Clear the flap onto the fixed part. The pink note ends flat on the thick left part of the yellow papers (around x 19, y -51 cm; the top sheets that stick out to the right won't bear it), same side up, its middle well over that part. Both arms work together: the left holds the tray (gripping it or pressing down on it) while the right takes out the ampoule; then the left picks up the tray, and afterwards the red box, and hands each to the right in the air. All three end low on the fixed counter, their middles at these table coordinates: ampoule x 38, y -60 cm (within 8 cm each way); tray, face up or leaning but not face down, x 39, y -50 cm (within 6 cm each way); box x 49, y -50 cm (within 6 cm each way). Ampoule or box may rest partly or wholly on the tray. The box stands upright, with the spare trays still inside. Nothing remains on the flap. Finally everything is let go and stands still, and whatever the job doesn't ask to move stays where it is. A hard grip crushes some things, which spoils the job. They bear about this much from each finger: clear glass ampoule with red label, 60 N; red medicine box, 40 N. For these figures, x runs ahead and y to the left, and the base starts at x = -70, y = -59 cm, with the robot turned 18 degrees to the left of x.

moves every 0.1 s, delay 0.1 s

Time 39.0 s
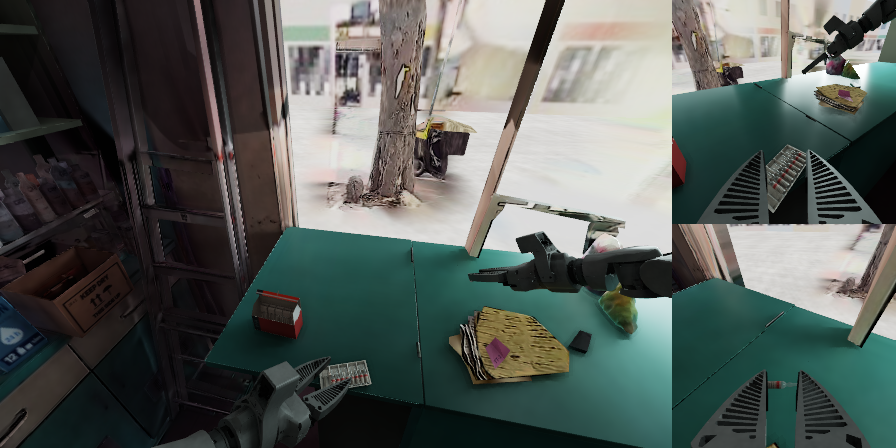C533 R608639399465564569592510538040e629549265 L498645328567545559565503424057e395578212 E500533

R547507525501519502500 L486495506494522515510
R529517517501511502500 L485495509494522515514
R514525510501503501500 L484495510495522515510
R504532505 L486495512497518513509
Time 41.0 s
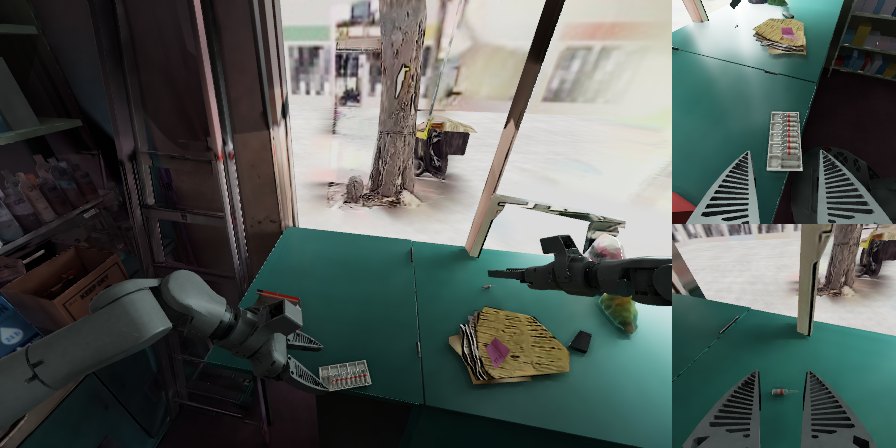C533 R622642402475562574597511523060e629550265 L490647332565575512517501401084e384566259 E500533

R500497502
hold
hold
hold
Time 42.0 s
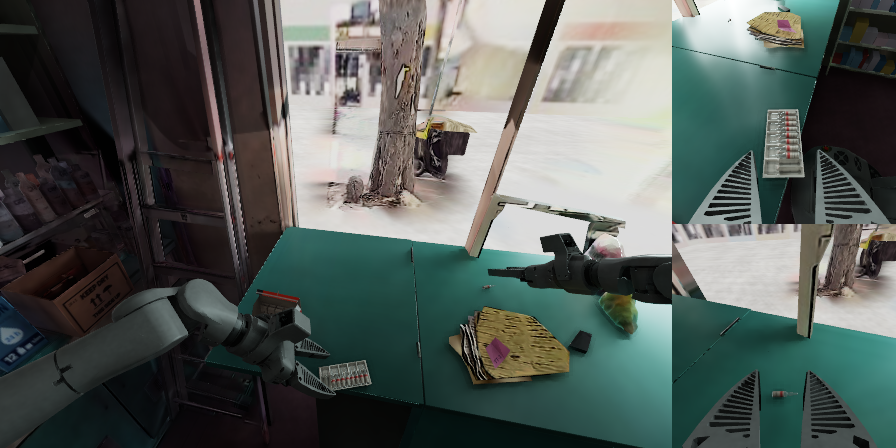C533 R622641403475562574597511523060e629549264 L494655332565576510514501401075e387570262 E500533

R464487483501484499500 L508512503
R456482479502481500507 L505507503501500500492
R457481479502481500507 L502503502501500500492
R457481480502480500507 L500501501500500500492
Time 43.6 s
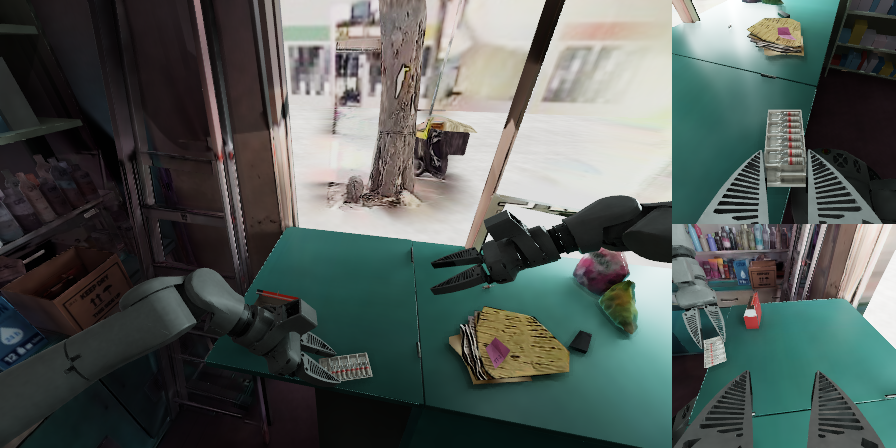C533 R555616369422560518523501597085e629545270 L497647334565576510514501401054e390570268 E500533

R469510496501495500500 L519476539501510500500
R474522498 L521477553503511500500
R477530498 L523477557503510499500
R486522498 L523479554502509499500e528478556
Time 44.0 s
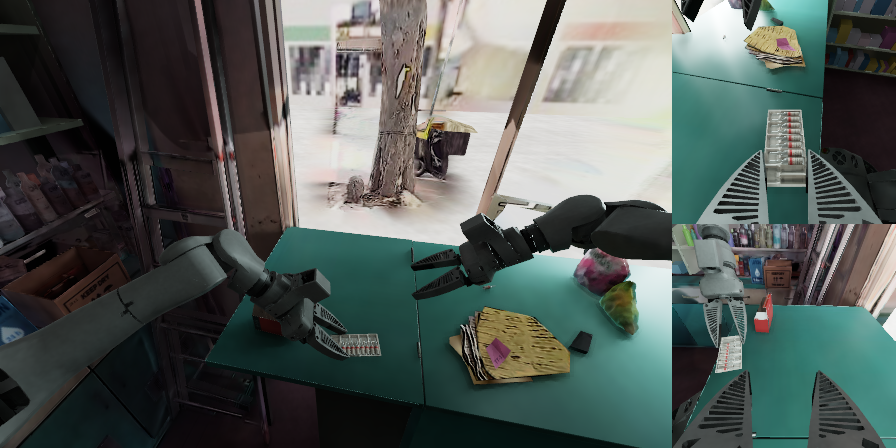C533 R545622369422560516519500598085e627546274 L504642348565576499499500400054e397567285 E500533

R495509498 L523479552502509499500e530472553
R499503499 L520477551503509499500
R500502499 L520480546503509498500
R500502499 L520484539502508499500
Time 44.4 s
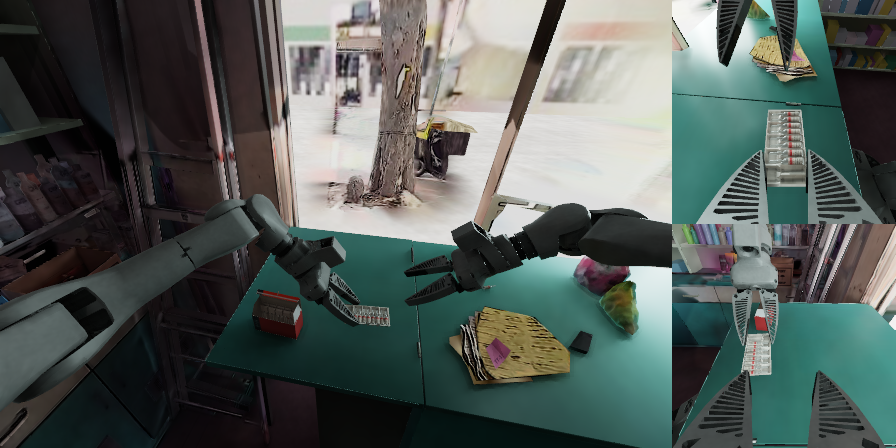C533 R543624369422560515519500598085e626548276 L512637366565576492487500401054e410559303 E500533

R500502499 L519486536501508499500e539467536
R500502499 L514488522501505499500e524474523
L505486517503501499500
L503494504
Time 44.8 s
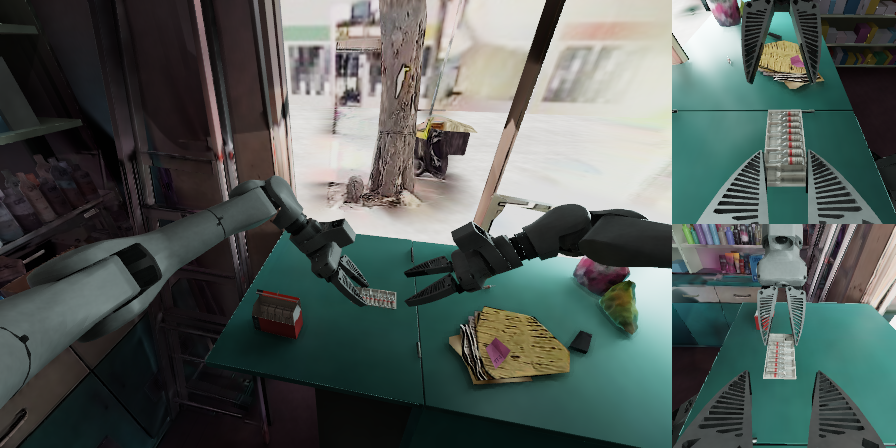C533 R543624369422560515519500598085e626548276 L517634374564576488480501402054e420552312 E500533

L501497501
L501497501
L502497501
L501498501
hold
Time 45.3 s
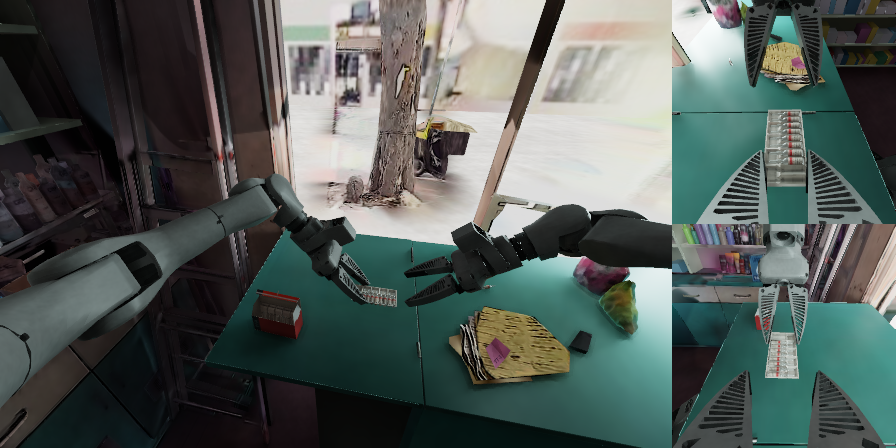C533 R543624368422560515519500598085e626548276 L517634375564576488480502402054e420551312 E500533

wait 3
R490509502
R480517503
R476520501499499501500
R476519502
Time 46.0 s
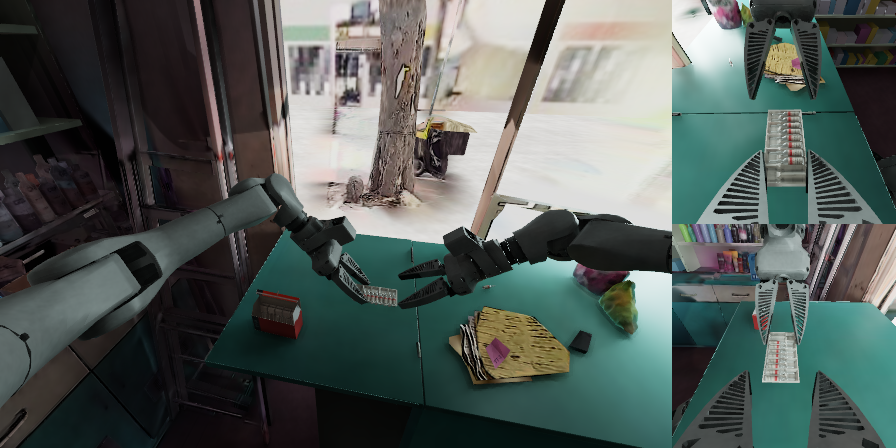C533 R538629370422560515519500598085e624550278 L517633375565575488480502402054e420551312 E500533

R480515502499500501495
R484511501499500501495
R492505500499500500492
R496501500500500500492
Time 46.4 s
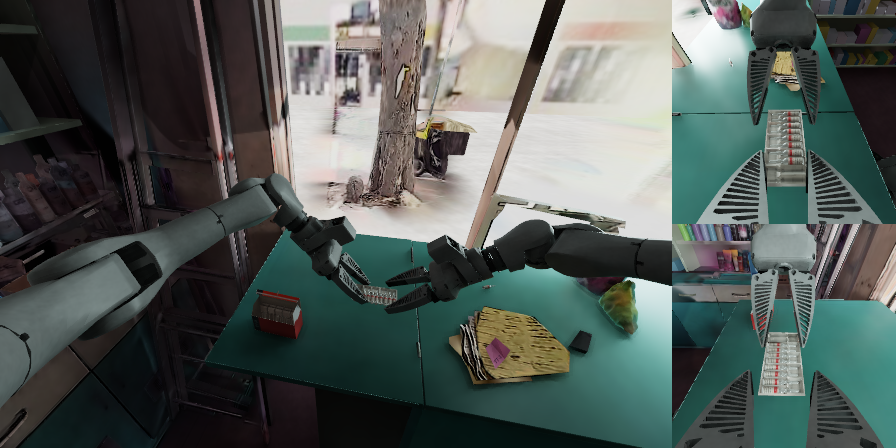C533 R532634370421560514518501598077e622552281 L517633375565575488480502402054e420551312 E500533

R499500500500501500492
R499499499500500500492
R500500499499500500492
R500500499499500500492
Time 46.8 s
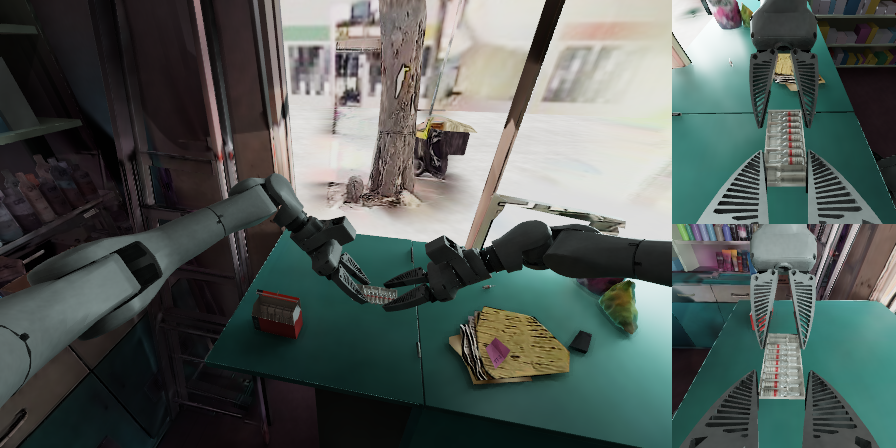C533 R532634371421560515519501598062e622552282 L517633375565575488480502402054e420551312 E500533

R500500500500500500492
R500499500500500500492
R500499500500500500492
R500499500500500500495
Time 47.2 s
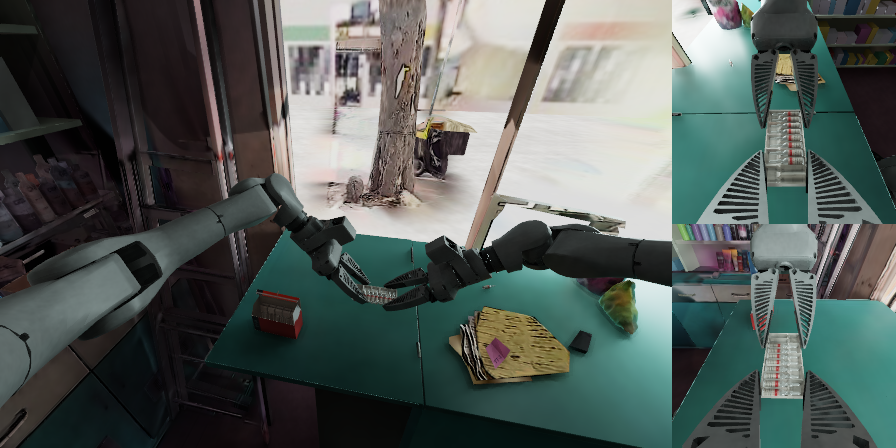C533 R532634371421560514519501598060e622552282 L517633375565575488480502402054e420551312 E500533

R500500500500500500506
hold
hold
hold
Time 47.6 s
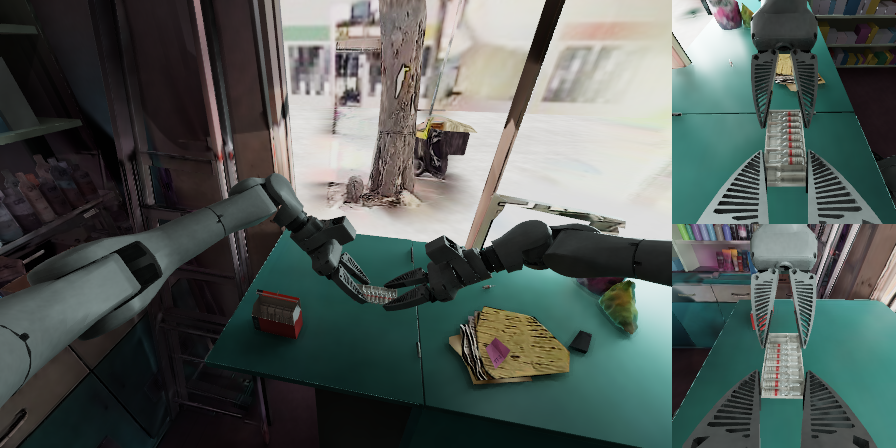C533 R532634371421560514519501598060e622552282 L517633375565575488480502402054e420551312 E500533

hold
L500500499500500500514
hold
L500500500500500500527
L499500500500500500519e498486504
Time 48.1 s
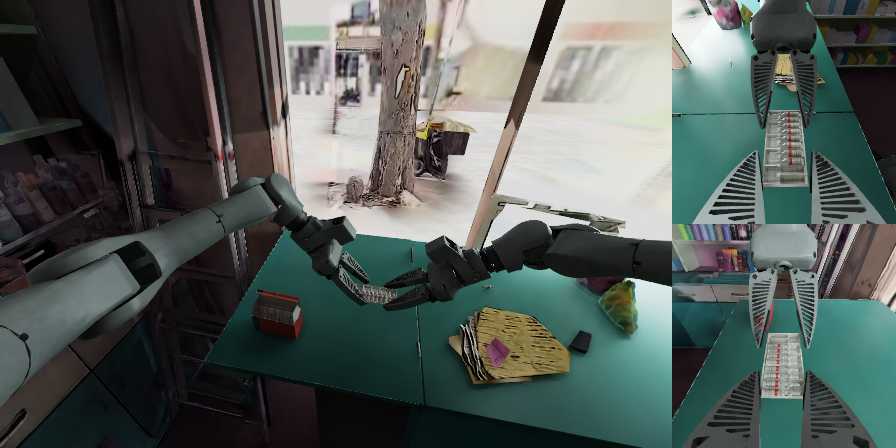C533 R532634371421560514519501598060e622552282 L517633375565575488480502402074e419550312 E500533

L488486502500500500510e490477502
L473468510
R516500497 L466470505501500502500
R532500494 L461476502
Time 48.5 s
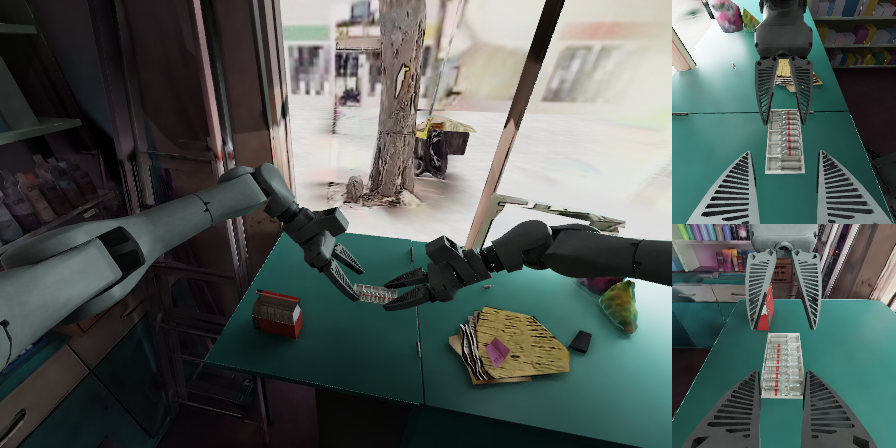C533 R533634370421560514518501598060e622552280 L509625376564576489480502402083e415543312 E500533

R543502502500506500500 L451486498500500505500e477473491
R544505508500511500500 L443495496501501507500e477471490
R544507518500519500500 L438495499502502507500
R543508525500524500500 L438496497502502507500
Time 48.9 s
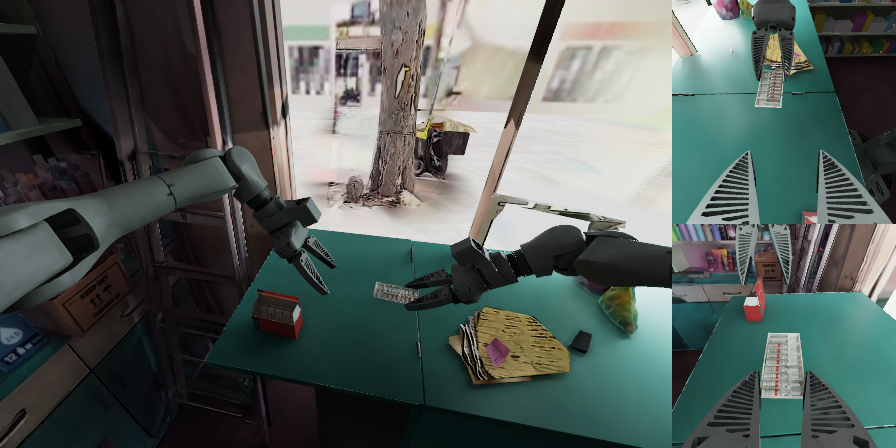C533 R550635374424559526533501594060e626551273 L488622375557581488478502403083e406534308 E500533

R542509525499526500500 L438496497502501507500
R543510525499526500500 L438494497502501506500
R543511524499526500500 L439493499502501506500
R542511524499526500500 L439492500503501506500
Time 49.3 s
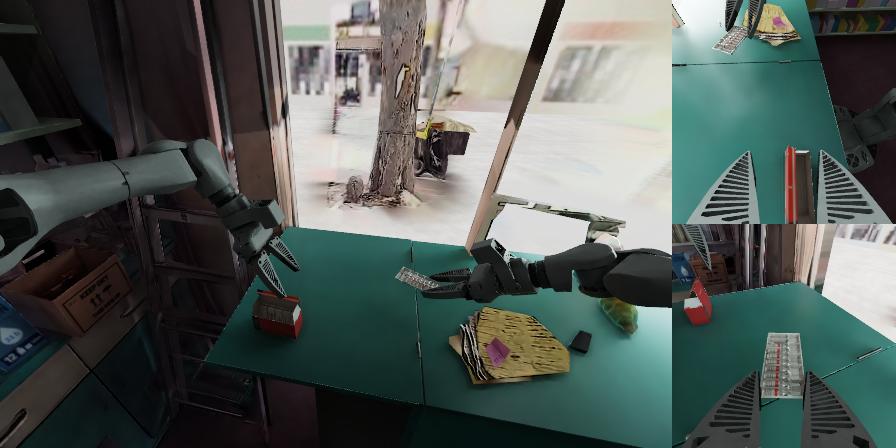C533 R566637385438559552565501576060e629550265 L463623373547587488475500403083e400524304 E500533

R541511524499525500500 L444493501503501506500
R541511524500525499500 L449496501502501505500e496478493
R538512522500525499500 L472506502
R534514519499525500500 L491514503
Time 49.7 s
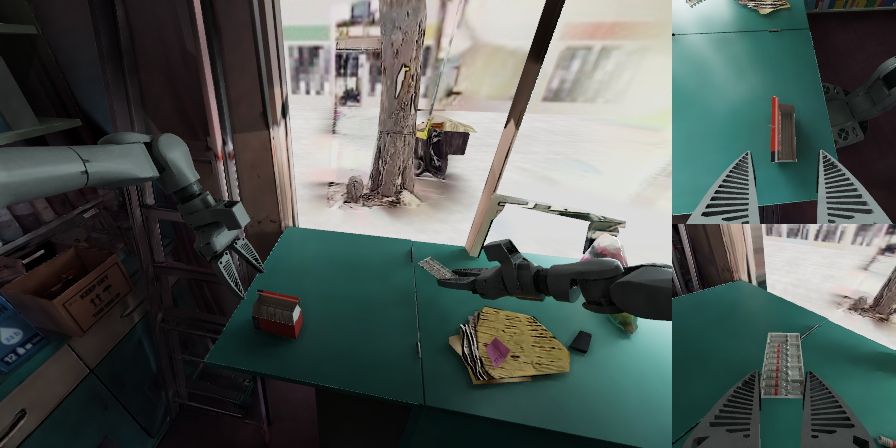C533 R583640396462559571588500547060e630550262 L443623373540591490473501404083e399517302 E500533

R524522513499516500500 L499514499
R513530508499507500500 L499509496
R508532506500503500500 L500504497e504491502
R503533502e492520507 L501504497e505489503
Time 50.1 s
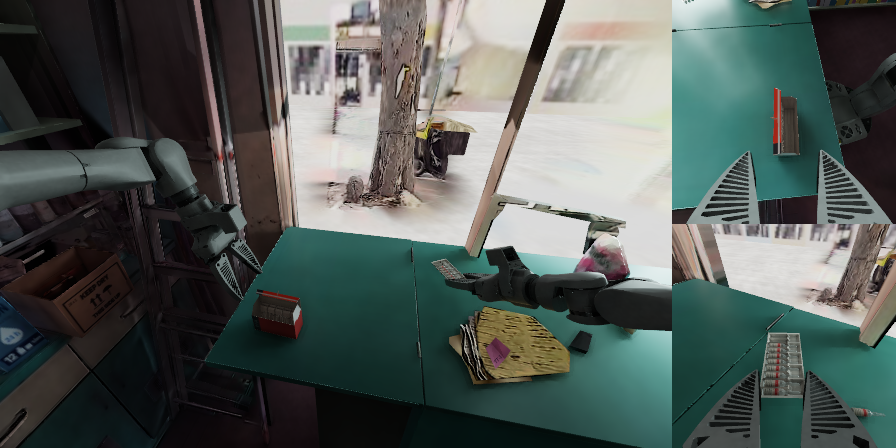C533 R591650401474560576595501532060e628553264 L443628372540591489473500404083e399517302 E500533

R500526499e494517504 L502495504
R499523494
R499511498 L499502498
R499504500 L499502498
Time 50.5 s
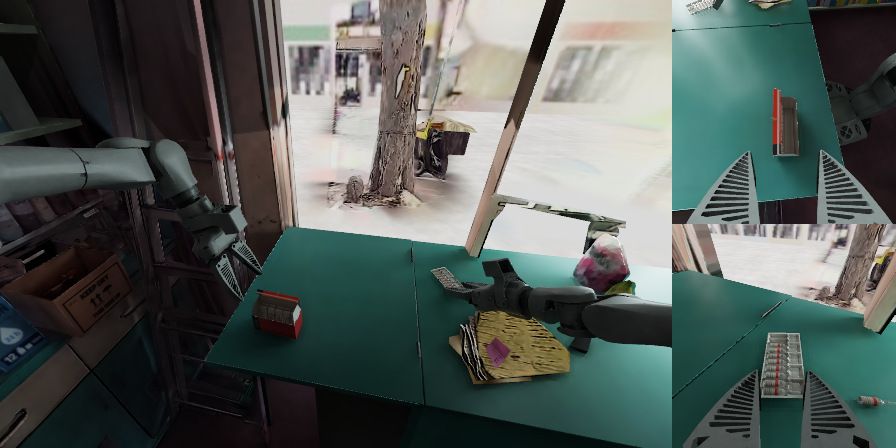C533 R591657401474560576595501532060e627558266 L443626373541591490473501404083e400515303 E500533

R499501500500500500523
R499500500500500500523
R500489500500500500514 Le505491502
R500478500 Le506489503
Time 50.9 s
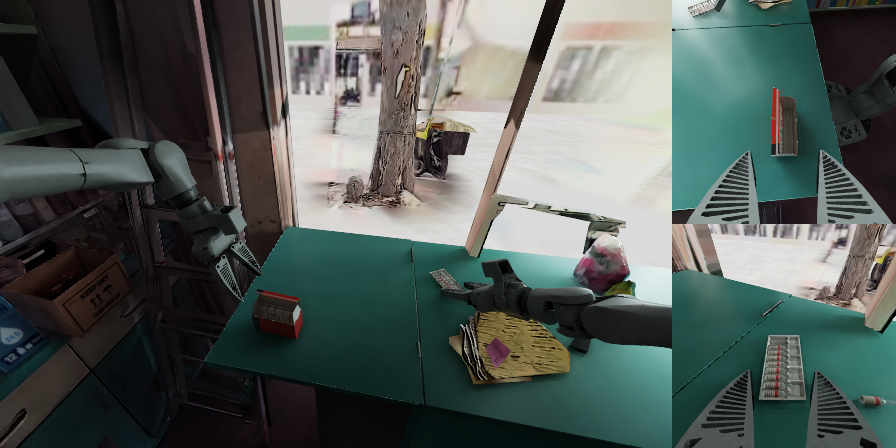C533 R590656400473560575595501532081e627557265 L443628372541590489474500404083e401514303 E500533

R502471502 L501495504
R502469503
R502480502 L498503498
R502491502 L498503497
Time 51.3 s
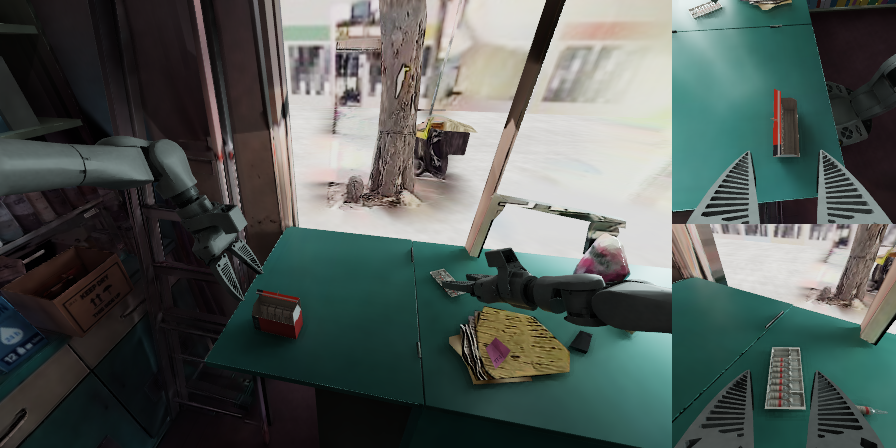C533 R590647400473560576595501532081e629554263 L443626373541591490473501404083e402513304 E500533

R502498501
hold
hold
hold
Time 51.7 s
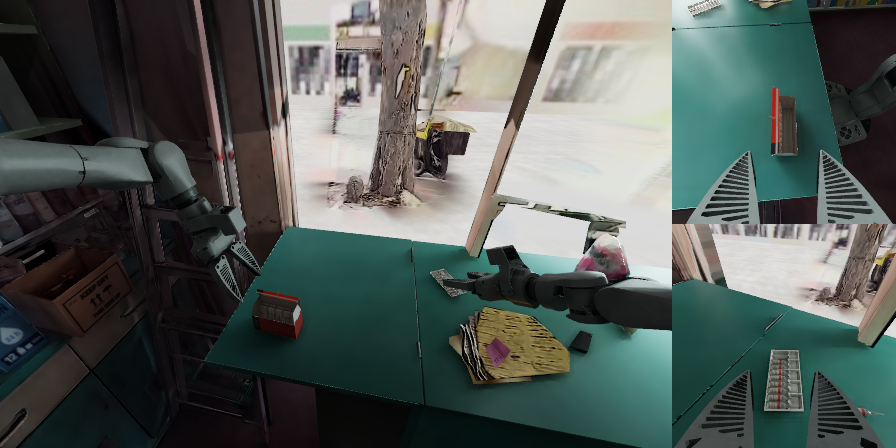C533 R591646400474560576595501532081e629553263 L443627373541591490473501404083e402513304 E500533

hold
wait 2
L507511499
L513521497
L512528494499500500496
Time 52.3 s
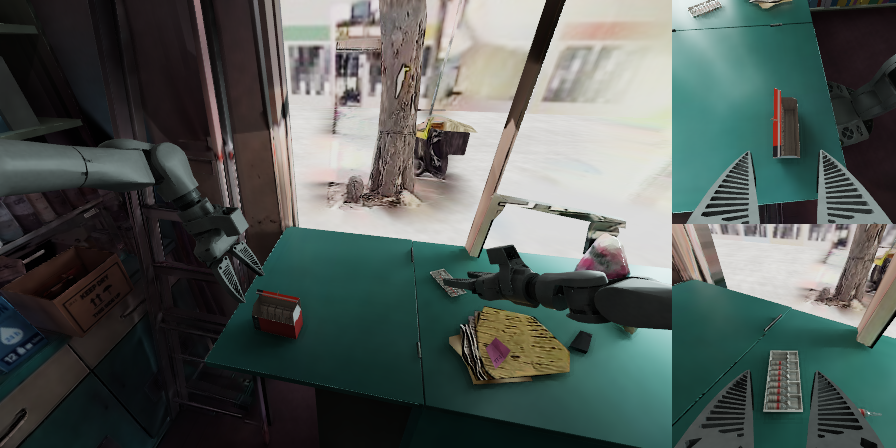C533 R591646400474560576595501532081e629553263 L446630373542590490473502404083e403514305 E500533

L509529494
L508529495499499501493
L507529495
R487486491499491498500 L507529495499500501495
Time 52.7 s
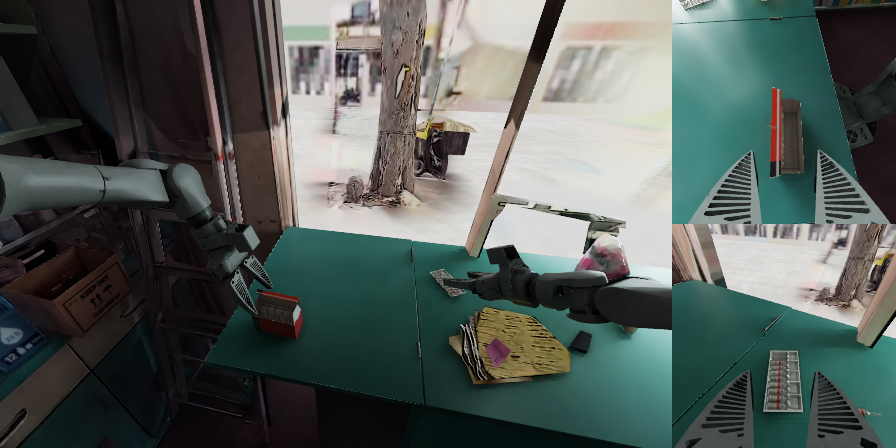C533 R591646400474560576595501532081e629552263 L451640372542590491474502404075e405518307 E500533

R474472481497483497500 L508529494e510510509
R470462479497479496500 L504519496500500501493e508504506
R472462478497479495500 L502505499500500500493
R472462479497480495500 L501498502500500500493
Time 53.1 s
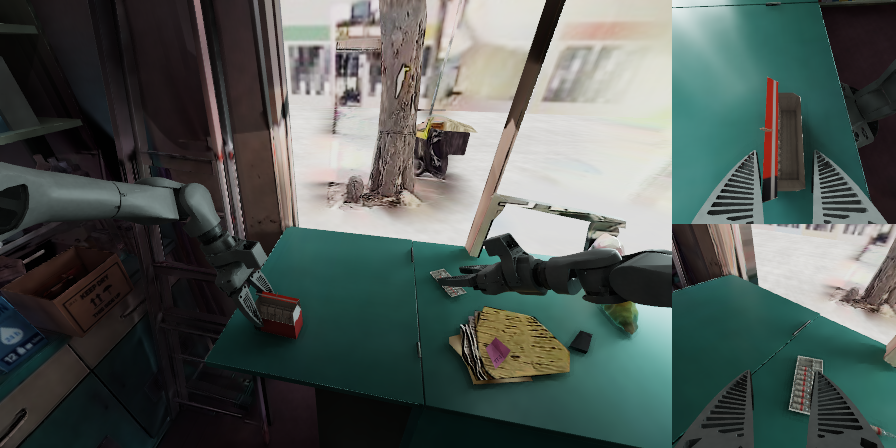C533 R579634392458565563583499556081e630547262 L453647370541591490474501404066e407520309 E500533

R471463479497480496500 L499500501500500500493
R470463478497479496500 L499500500500500500493
R470463478497479496500 L499500500500500500493
R470463478497479496500 L499500500500500500493
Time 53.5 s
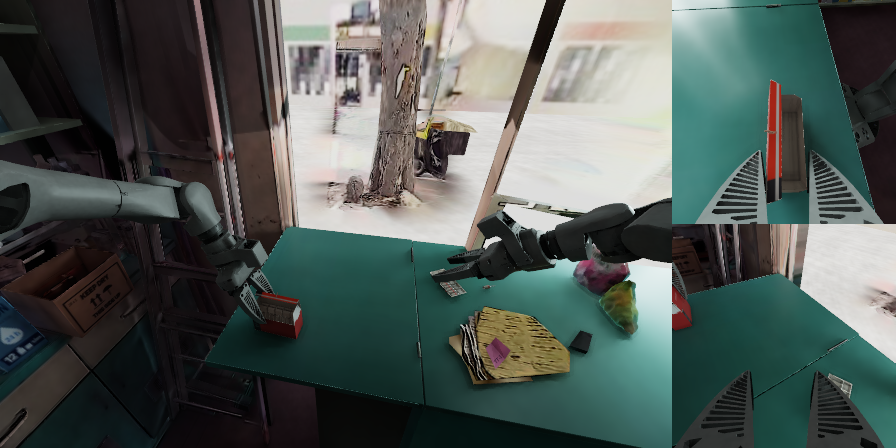C533 R567620382445570545563498578081e631543265 L453647370541591490473501404055e407520309 E500533

R469464479497479495500 L499500500500500500493
R469464479497479495500 L499500500500500500493
R467463478497478496500 L500500500500500500495e504496502
R470469482497479496505 L500486500500500500495e500487499
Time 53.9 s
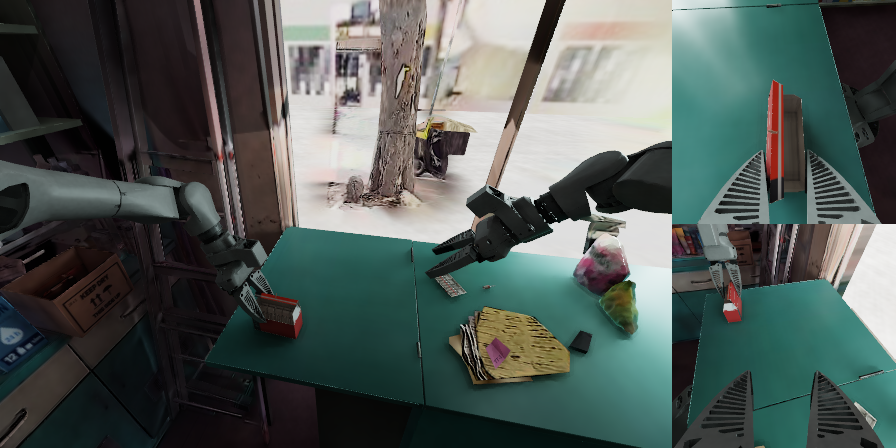C533 R555605372439576524536500593081e628539273 L452647370542590490474501403051e407519309 E500533

R472475485497479496505 L500471501500501501507
R476493491499487497500 L505464503
R478507497501495499500 L508467503
R482523499 L521476503501498500500
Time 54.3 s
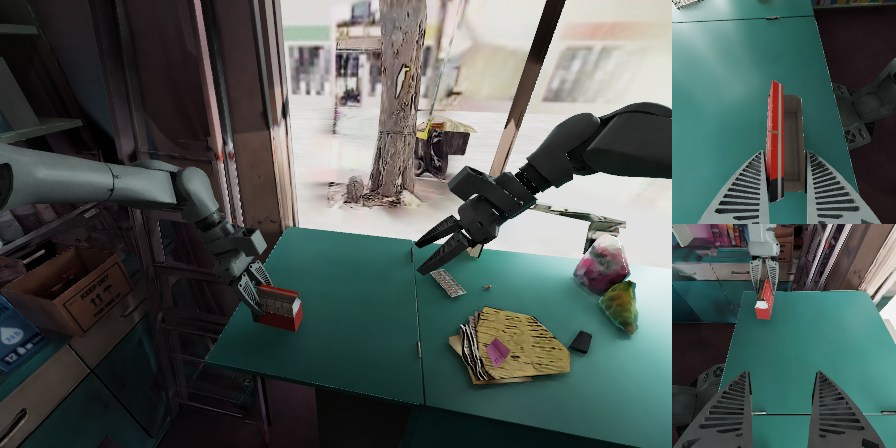C533 R545600369439578512519500598085e625537282 L454636370541591489473501404051e407513308 E500533

R484533498 L533482504
R489524497 L545489505500498500500
R495510497e497508503 L552493506
R498503499 L554497504500499500500
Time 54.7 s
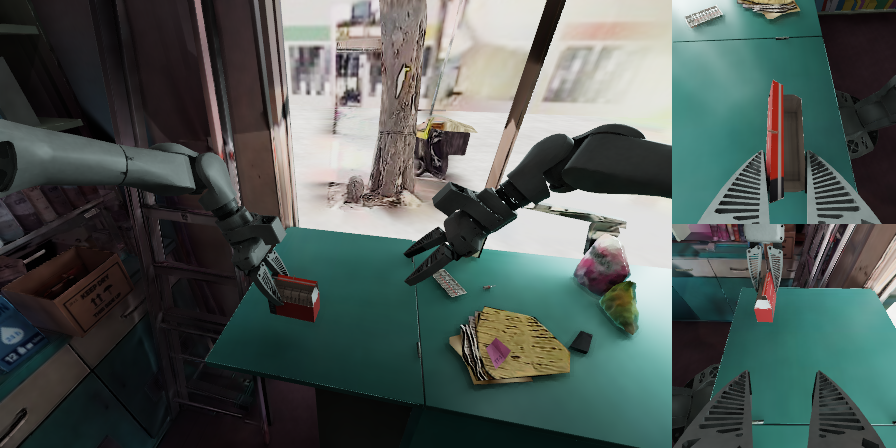C533 R541607370438578512519500598085e624540283 L470631372541591491476502403051e412509310 E500533

R501506496 L555498502500499501500
R501505497 L554499502499498501500
R501503498 L554499502
R501502499 L553500503500499501500e527506512
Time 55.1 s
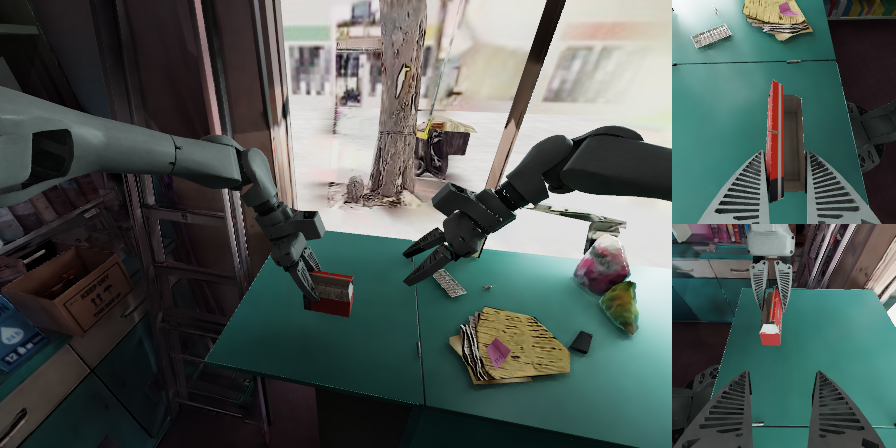C533 R541608369439578511519501598085e624541283 L492629374542591492478501402051e422508315 E500533

L554500502500499501500e528508511
L552503501499498501500
L553502501
L532501500
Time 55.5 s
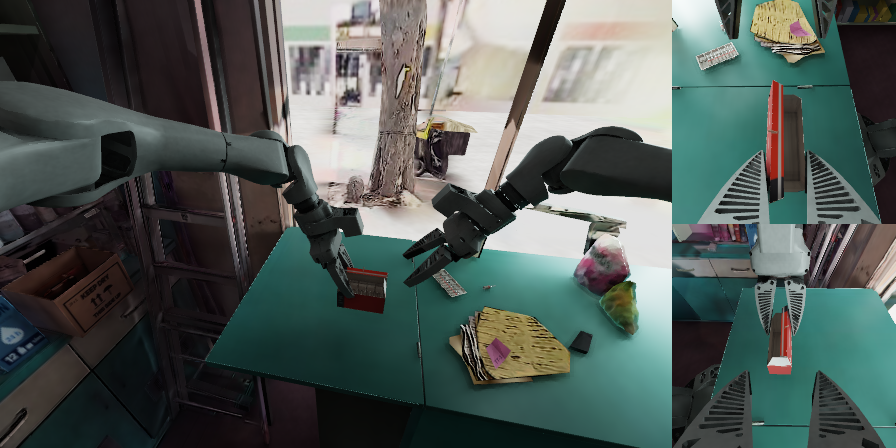C533 R541609369439578511518501598085e624541283 L513628375542591493480501402051e433510318 E500533

L511502499
hold
hold
hold
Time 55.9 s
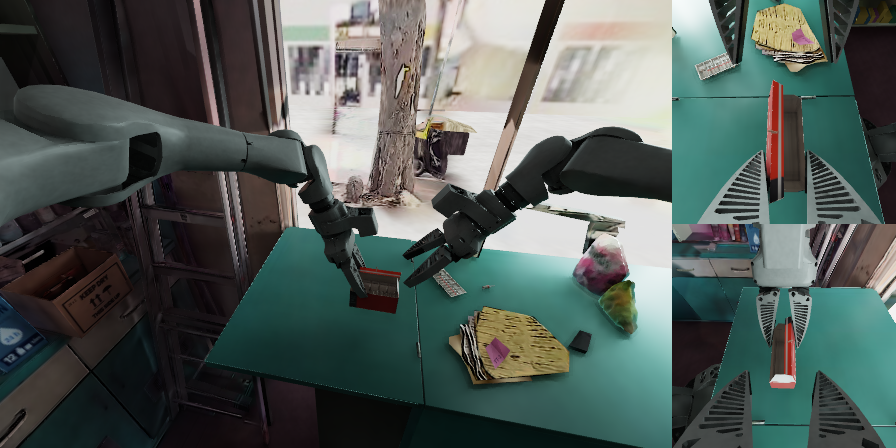C533 R541609369439578511518501598085e623541284 L516628375541591492480501402051e438510319 E500533

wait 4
R491511502
R483522503
R478528502499501500500
R476529501
R477529501499501500500
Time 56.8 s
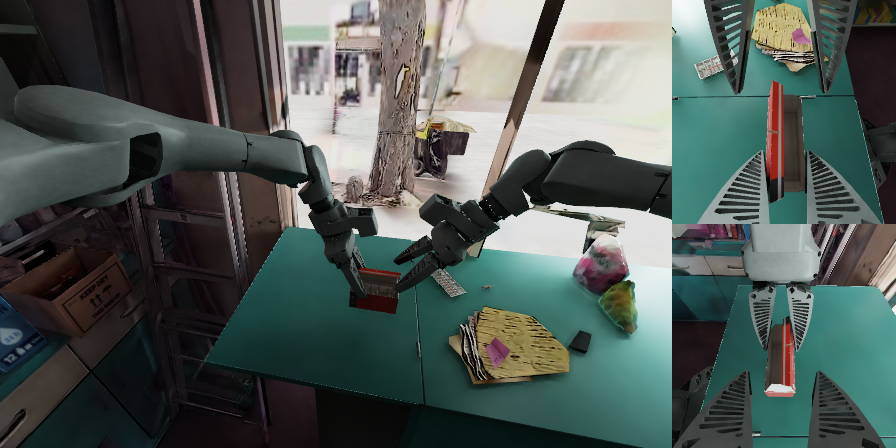C533 R534618371439578512519500598085e621544287 L516628375541591492480501402051e438510319 E500533

R479528501499501499500
R483523500499501500495
R486518500499501500495
R493510499499500500493
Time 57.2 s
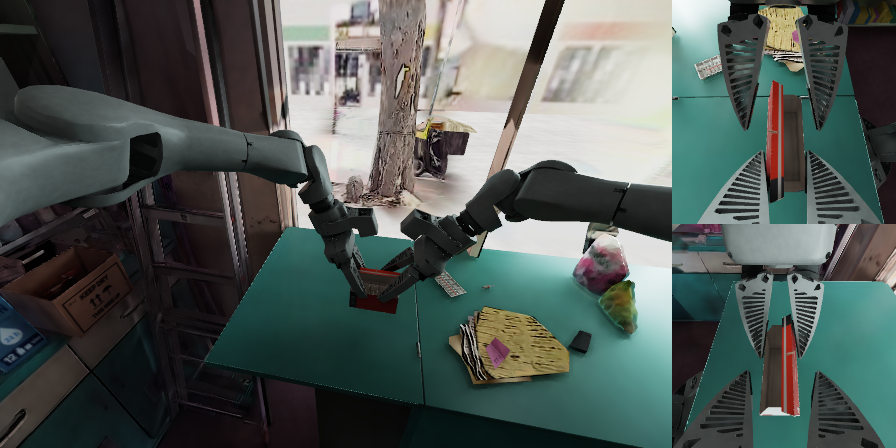C533 R527626372440579512520501598079e618547290 L516628375541591492480501402051e438510319 E500533

R497504498499500500493
R500502498500500500493
R499502498500500500493
R499502499500500500493
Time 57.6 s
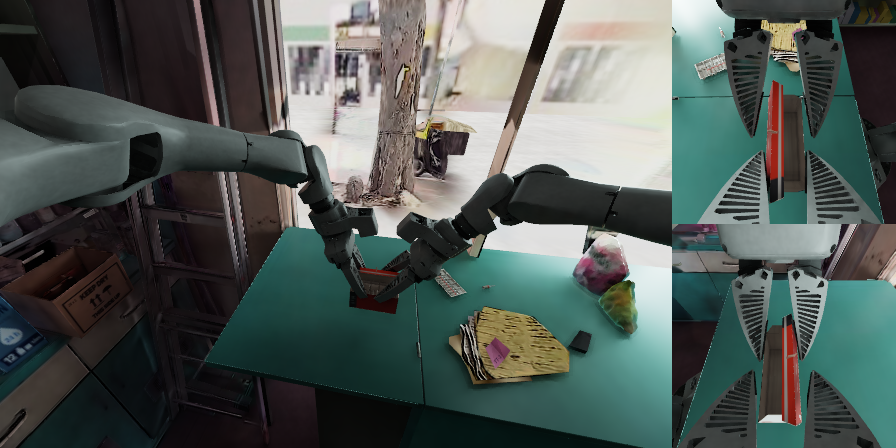C533 R527627372440579512520501598068e617548290 L516628375541591492480501402051e438510319 E500533

R500502499500500500493
R500501499500500500493
R499500499500500500493
R499500500500500500493
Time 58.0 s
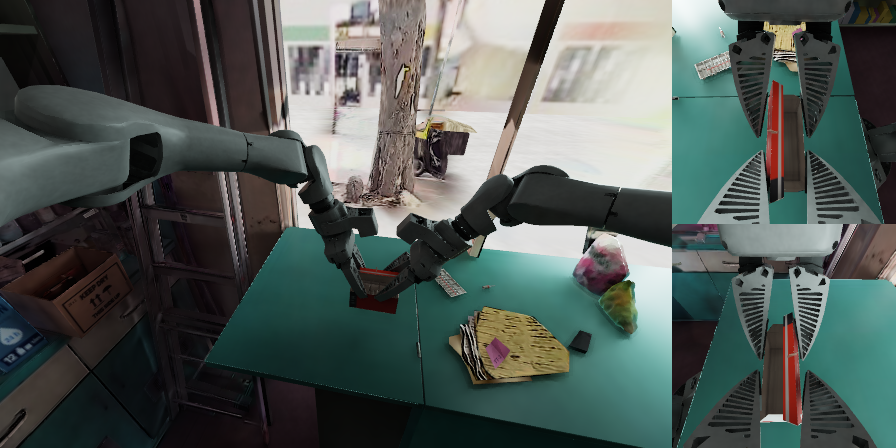C533 R527627372440579512520501598055e617548290 L516628375541591492480501402051e438510319 E500533

R500500500500500500493
R500500500500500500493
R500500500500500500493
R500500500500500500495
